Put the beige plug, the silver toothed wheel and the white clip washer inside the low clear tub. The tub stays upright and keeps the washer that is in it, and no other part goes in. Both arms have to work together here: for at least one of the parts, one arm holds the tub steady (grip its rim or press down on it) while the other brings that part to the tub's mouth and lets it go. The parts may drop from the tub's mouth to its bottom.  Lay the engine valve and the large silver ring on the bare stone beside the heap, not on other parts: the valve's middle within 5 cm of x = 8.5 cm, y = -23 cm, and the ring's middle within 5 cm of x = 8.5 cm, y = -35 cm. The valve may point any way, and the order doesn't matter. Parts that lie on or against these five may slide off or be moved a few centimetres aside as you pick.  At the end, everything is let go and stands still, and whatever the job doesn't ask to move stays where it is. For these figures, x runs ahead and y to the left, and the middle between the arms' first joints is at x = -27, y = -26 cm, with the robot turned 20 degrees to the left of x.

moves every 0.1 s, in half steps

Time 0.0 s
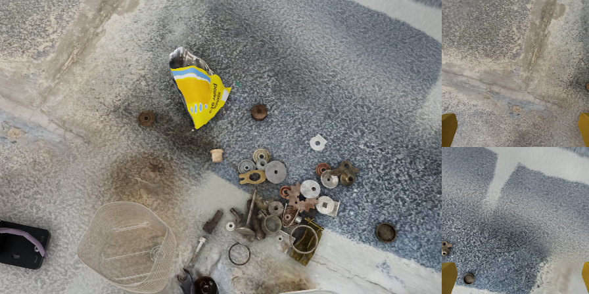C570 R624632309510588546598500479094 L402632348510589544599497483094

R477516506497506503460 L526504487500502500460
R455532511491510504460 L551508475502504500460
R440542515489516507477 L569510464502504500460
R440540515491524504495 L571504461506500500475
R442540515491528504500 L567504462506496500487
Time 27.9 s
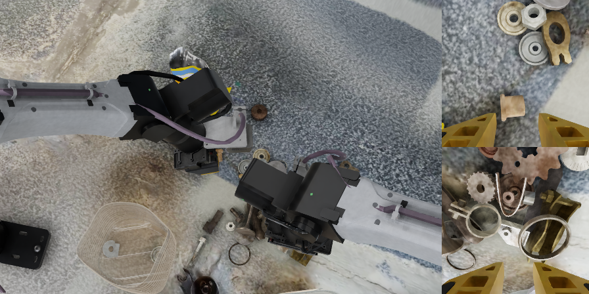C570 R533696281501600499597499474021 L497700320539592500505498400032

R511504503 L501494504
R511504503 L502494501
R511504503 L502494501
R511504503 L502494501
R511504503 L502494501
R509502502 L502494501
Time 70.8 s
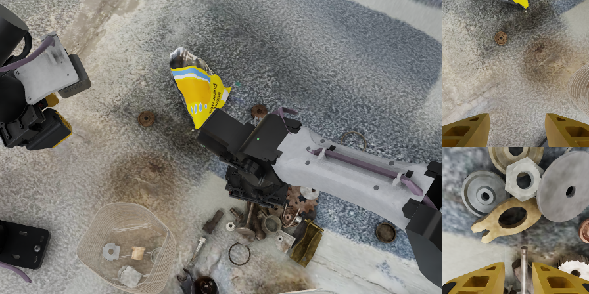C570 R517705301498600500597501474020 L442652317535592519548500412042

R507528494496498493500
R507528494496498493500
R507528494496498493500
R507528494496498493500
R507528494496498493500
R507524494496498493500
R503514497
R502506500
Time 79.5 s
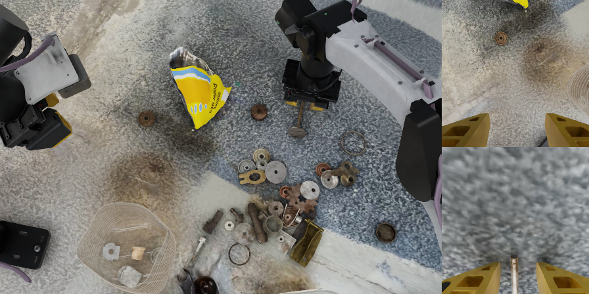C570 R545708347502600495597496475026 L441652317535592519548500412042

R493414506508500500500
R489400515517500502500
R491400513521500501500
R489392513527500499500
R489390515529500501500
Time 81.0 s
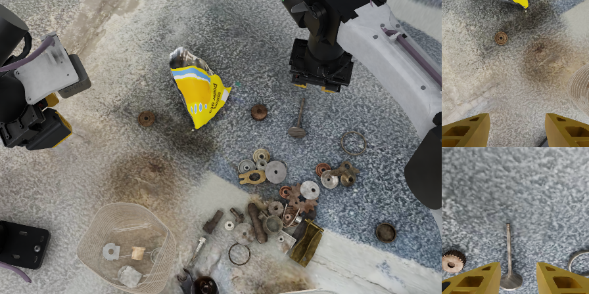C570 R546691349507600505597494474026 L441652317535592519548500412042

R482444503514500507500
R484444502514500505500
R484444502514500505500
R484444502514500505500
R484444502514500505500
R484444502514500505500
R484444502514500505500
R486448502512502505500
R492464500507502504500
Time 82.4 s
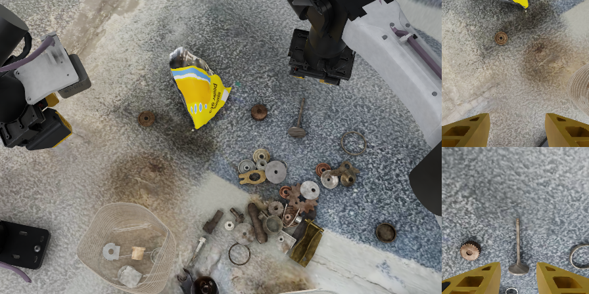C570 R544683349504599511597499474026 L441652317535592519548500412042

R501506498
R501506498
R501506498
R501506498
R502506500
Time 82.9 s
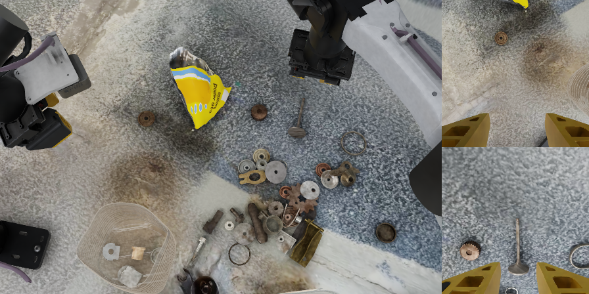C570 R544683349504599511597499474026 L441652317535592519548500412042

R501506498
R502506500
R502506500
R502506500
R502506500
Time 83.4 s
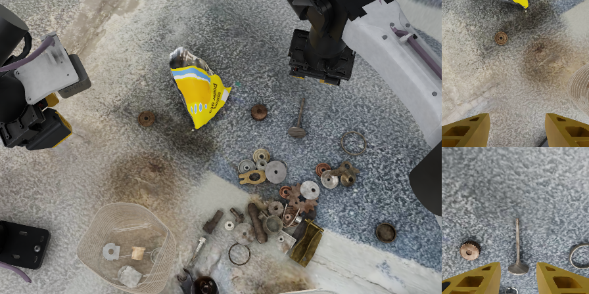C570 R544683349504599511597498474026 L441652317535592519548500412042

R502506500
R502506500
R500506500
R500506500
R500506500
R500506500
done
